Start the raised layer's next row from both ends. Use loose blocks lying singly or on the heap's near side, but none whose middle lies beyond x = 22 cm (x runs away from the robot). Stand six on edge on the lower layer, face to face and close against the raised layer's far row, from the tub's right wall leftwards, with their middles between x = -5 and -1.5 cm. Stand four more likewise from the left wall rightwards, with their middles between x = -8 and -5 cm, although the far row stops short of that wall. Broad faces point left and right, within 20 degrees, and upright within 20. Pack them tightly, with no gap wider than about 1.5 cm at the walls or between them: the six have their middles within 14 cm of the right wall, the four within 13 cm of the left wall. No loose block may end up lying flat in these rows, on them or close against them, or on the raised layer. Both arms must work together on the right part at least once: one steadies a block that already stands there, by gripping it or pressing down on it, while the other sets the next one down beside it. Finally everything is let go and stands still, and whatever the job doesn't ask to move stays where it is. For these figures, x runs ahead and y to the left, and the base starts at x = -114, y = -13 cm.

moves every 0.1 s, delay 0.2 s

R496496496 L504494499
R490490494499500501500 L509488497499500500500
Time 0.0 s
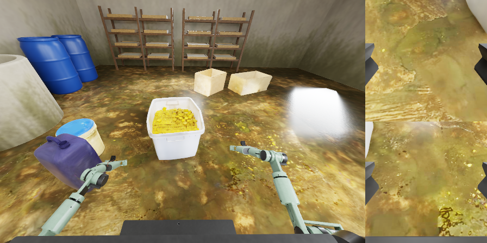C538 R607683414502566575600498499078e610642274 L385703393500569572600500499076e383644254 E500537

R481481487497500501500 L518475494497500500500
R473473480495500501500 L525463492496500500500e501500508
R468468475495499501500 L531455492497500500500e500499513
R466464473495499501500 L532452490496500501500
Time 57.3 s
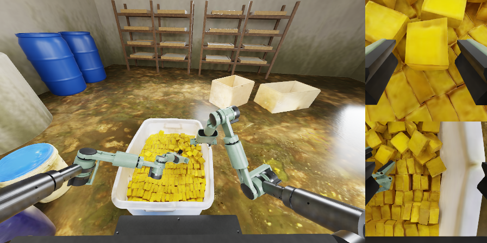C538 R532652382500591541600499501077e569628307 L505700395535574557586499449050e404611327 E500537

L500501500500500500492
L500501500500500500492
L500500500500500500492
L500500500500500500492
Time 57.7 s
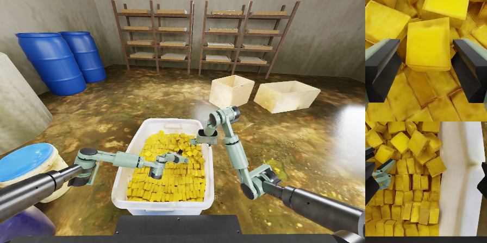C538 R532652382500591541600499501077e569628307 L505700395535574557586500449041e405611327 E500537

L501501500500500500492
L501501499500500500492
L500501499500500500495
L500501500500500500495
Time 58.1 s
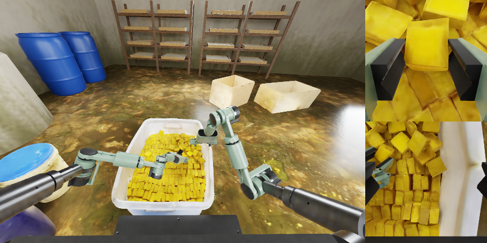C538 R532652382500591541600499501077e569628307 L505700395535574558586500448036e405611327 E500537

L500501500500500500506
hold
hold
hold
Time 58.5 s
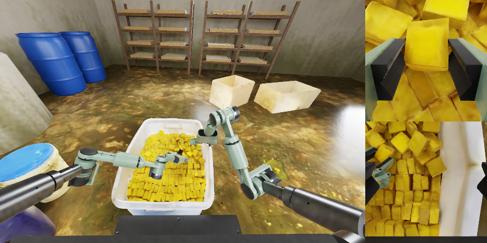C538 R532652382500591541600499501077e569628307 L505700395535574558586500448036e404610327 E500537

L500496499
L500492498
L499484496496497496500
L498478494493494493500
L500476491486488486500
L501478487480483480500
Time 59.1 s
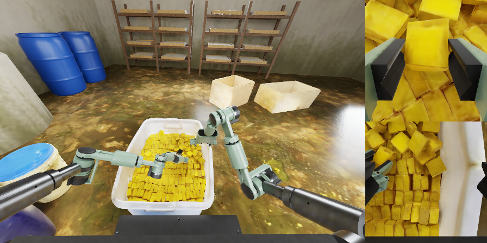C538 R532652382500591541600499501077e569628307 L504695392536575555587493452036e401610328 E500537

L502482485474479477500e477510493
L502486483471477476500e479514490
L503489482468476477500
L502490482467476479500
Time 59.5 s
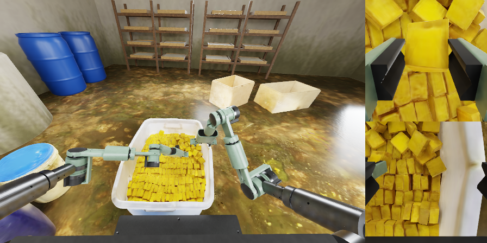C538 R532652382500591541600499501077e569628307 L506686386548578540587452490036e393611327 E500537

L503492482466475482500
L502495482464476484500
L503496482463477486500
L503498483463477488500e507513490
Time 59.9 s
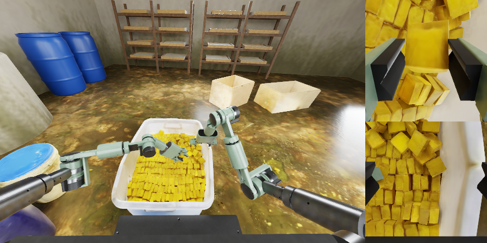C538 R532652382500591541600499501077e569628307 L507682378561577516560441554036e389615324 E500537

L504501482462477491500e513513490
L504504480460477493500
L505504482461479495500
L504507483462481497500
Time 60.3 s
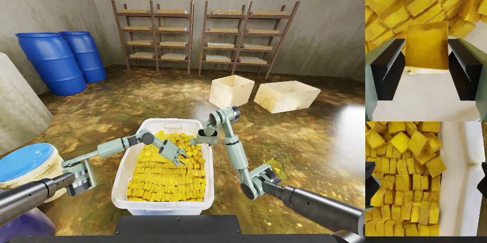C538 R532652382500591541600499501077e569628307 L508683370569572495527480594036e393618322 E500537

L506512485471486499500
L508516487480491499500
L510519490489495499500
L511521491496498500500
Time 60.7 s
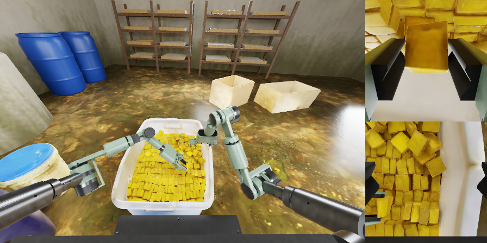C538 R532652382500591541600499501077e569628307 L510688365573566483509515598036e399619321 E500537

L511517492
L510513494
L509508496
L509505498
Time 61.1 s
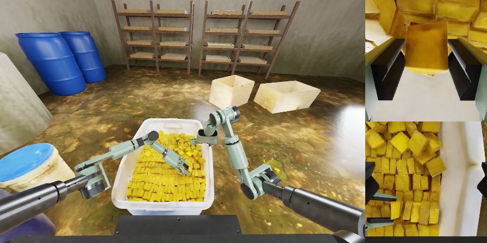C538 R532652382500591541600499501077e569628307 L514695362573566482508519598036e405620320 E500537

L506502499
L504501500
L502500502500500500514
L501499503500500500513
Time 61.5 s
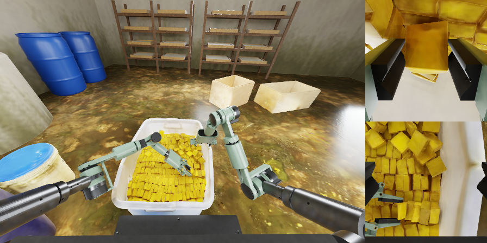C538 R532652382500591541600499501077e569628307 L516696362573566482508519598036e408620320 E500537

L500500502500500500510
hold
hold
hold
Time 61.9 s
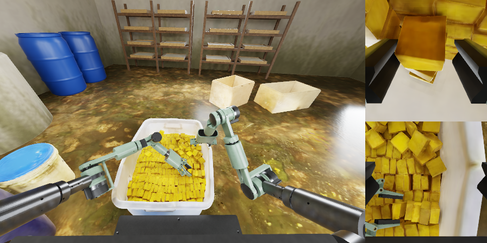C538 R532652382500591541600499501077e569628307 L517696363573566482507519598046e409619320 E500537

L501496500
L501492501
L500485503502501500500
L499478506504502500500
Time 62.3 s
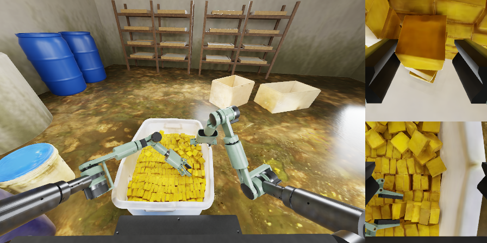C538 R532652382500591541600499501077e569628307 L517695362573565481508519598046e408619320 E500537

L498480511513507500508
L498483515521511499508
L497489519530516500510
L496493521537520501507
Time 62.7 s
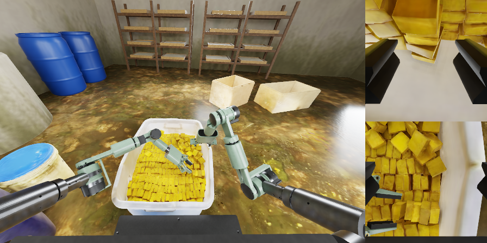C538 R532652382500591541600499501077e569628307 L517686366572568486518502598051e404618322 E500537

L496496522539522502505
L495498522538522504500
L496499522537523507500
L496500522537523508500
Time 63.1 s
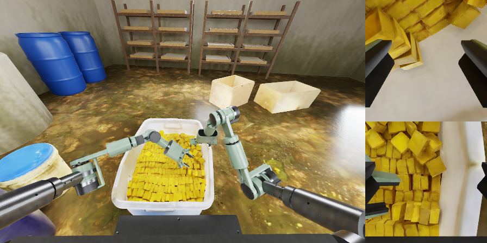C538 R532652382500591541600499501077e569628307 L516683375568573504548452574056e399617323 E500537

L496503522536524510500e499500500
L496504523536524513500e502500500
L497505522534524515500
L497506521534525516500
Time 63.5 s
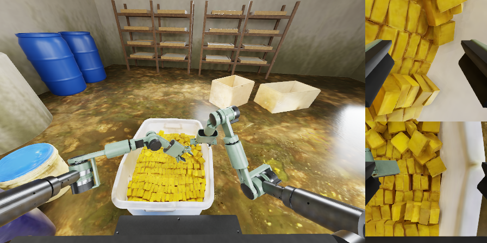C538 R532652382500591541600499501077e569628307 L513685385559577525577438511056e397615324 E500537

L497507522533524518500
L496510522532524520500
L497510521529523520500
L498510519526521520500
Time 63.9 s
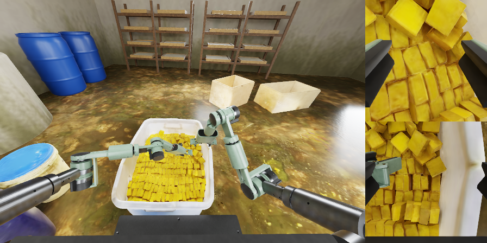C538 R532652382500591541600499501077e569628307 L512688393550577540585464462056e400613326 E500537

L499507514518515515500
L500505509511509509500e508503497
L500502505505504504500e503505496
hold
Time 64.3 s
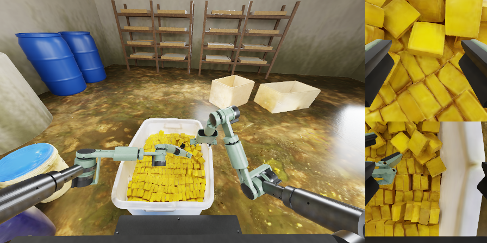C538 R532652382500591541600499501077e569628307 L511691400544574551578498437056e404611327 E500537

hold
hold
L499504498500503500500
L499507497500506500500
L501512499500507500495
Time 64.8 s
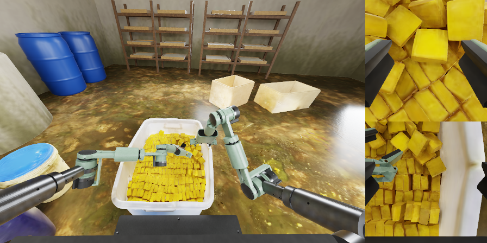C538 R532652382500591541600499501077e569628307 L512691399545574550576499435056e404611327 E500537

L503516502500507500495
L506517505500504500495
L508515507
L507510505
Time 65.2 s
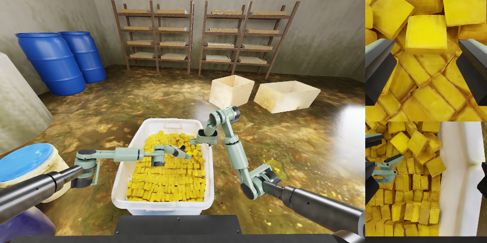C538 R532652382500591541600499501077e569628307 L513698401549574547569500428050e406611327 E500537

L505506503
L502504501500499500495
L500502500499499500495
L499502499499500500495
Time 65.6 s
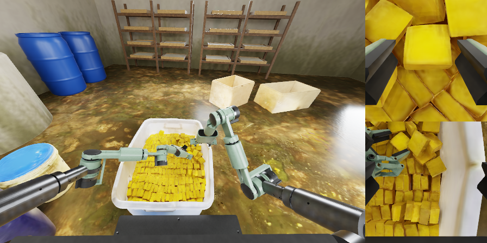C538 R532652382500591541600499501077e569628307 L515699403549573547569500428050e410611326 E500537

L499501500500500500492
L500501500500500500492
L500501499500499500492
L500500500500500500492
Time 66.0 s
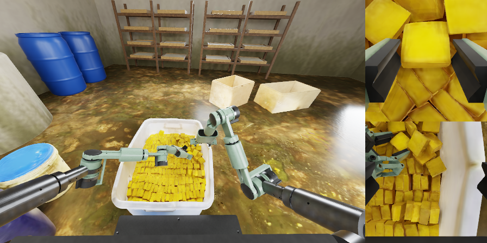C538 R532652382500591541600499501077e569628307 L515700402549574547569500428039e410611326 E500537

L500501500500500500495
L500500500500500499495
L499500500500500500495
L500500500500500500506
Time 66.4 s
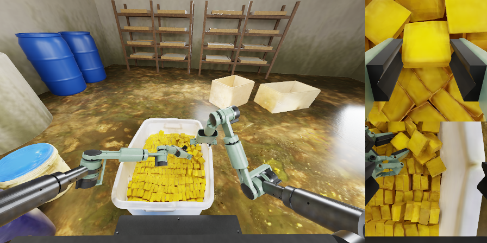C538 R532652382500591541600499501077e569628307 L515700402549574547569500428039e410611326 E500537

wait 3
R498504499500507502494 L499496499
R497508498500513504494 L499491499
R494516495500526508485e492504489 L497483496496497497500
R492523493500537511489e488505485 L496477493492493494500
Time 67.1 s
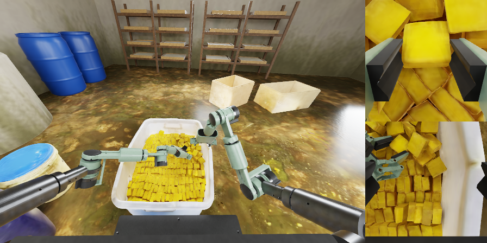C538 R531653382502591541599505484070e566629304 L514698401549574546570498429039e407610327 E500537

R491526493501540512483 L494476489484486489500
R490527492501542513490 L494479485476481484500
R487529489501542513485e482501483 L493482483471477482500
R485530488501541512492e486499488 L493485481469475481500
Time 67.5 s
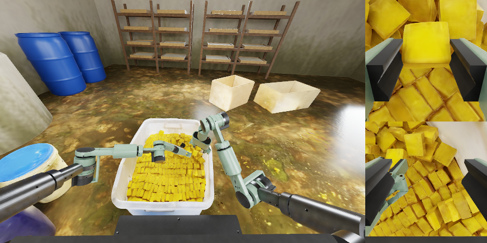C538 R528663380509591540574521436050e561629298 L513689397553576539579472446039e401610328 E500537

R480534485502540511494 L493488480467474483500e485514490
R474538480503540510500 L493491480466474485500e490515489
R477537482503529507500e500502498 L494493479465475487500
R485534488502518504500e505503501 L494494478465476488500
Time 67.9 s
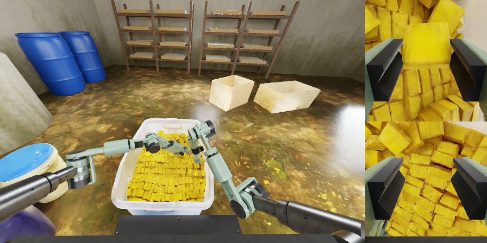C538 R518680371516593534511532406041e555630292 L509684387561576521576436509039e393613325 E500537

R494527495501509502500 L494495479464475490500
R498521499 L493499480463475492500
R500514500 L494500480463476494500
R500510500e515503513 L494501479463476495500e505510492
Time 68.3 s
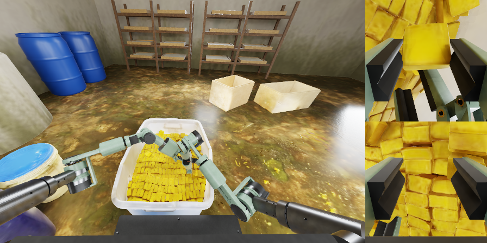C538 R515689370518592534499534406041e556630292 L507682380567574507555444561039e392617323 E500537

R500507500e517502517 L494503480462477497500e508509493
R503505501 L494507479461478499500
R501502500 L497510481466481501500
L499513483472484501500
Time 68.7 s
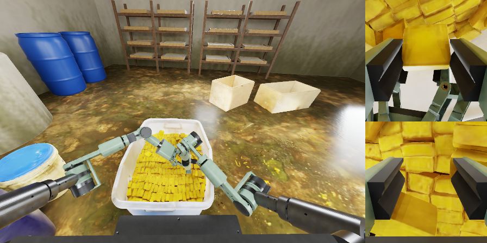C538 R515691371517592535499535406041e559631295 L504684370571569490524490597039e394620320 E500537

R501502500e511500513 L503517487483490501500
Re514499516 L505520490491495500500
R502501501 L505516494496498500500
L504511497
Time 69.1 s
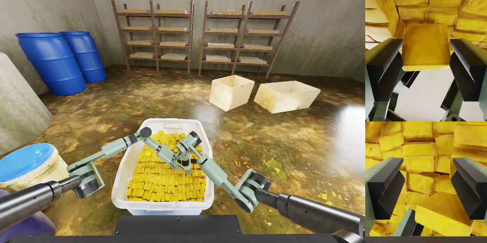C538 R514691371517592535499535406041e561630298 L505692365573566482508519598039e397621319 E500537

L502505499
Re505500505
Re505500505
hold
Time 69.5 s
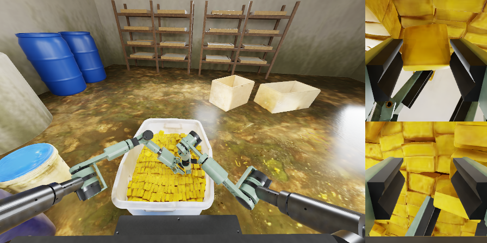C538 R514691371517592535499535406041e562630300 L505694364573566482508519598039e399622319 E500537

hold
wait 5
R501502498 L503503498
R501503497 L505506497
R501503496 L508508495
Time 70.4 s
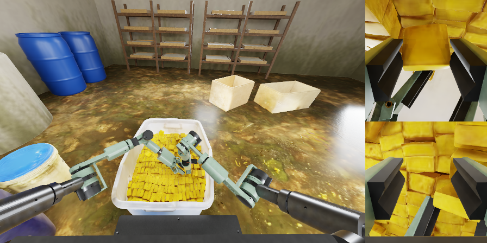C538 R514691371517592535499536407041e563630301 L506694364573566482507519598039e400622318 E500537

R501502494e508501507 L510508495
R501502495e510499510 L508505497
R501502498 L506502499
R501502499 L503500501500500500514
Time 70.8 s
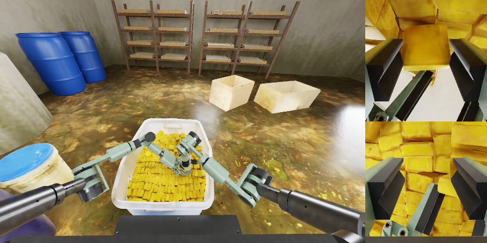C538 R514691370517592535499536407041e565630302 L508697363573566482507519598039e402622318 E500537

R501502499 L501499502500500500512
R501502498e505499506 L501500502500500500510
R501502498e505499506
R501502499
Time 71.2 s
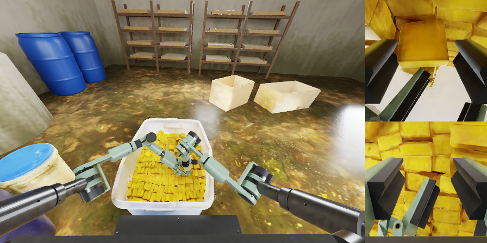C538 R514691370517592535499536407041e566630303 L509697363573566482507519598049e403622318 E500537

R501502499
R501502499
R501502499
R501502498
R501502498
R501502499
R501502499
R501502499
R501502499
R501502498
R501502498 L500496500
R500502499 L500492501
R501502499 L499484503501501500500
